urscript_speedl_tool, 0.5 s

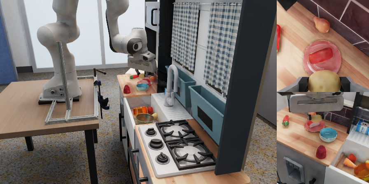R 21 420 1282, 8 99 9, 78 -1 -63, 44. Camera 494, 0 39 92, 100 1 0

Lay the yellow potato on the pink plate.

speedl(in_tool([0.000, 0.001, 0.002, 0.00, 0.00, 0.00]), a=5)
rq_move(122)
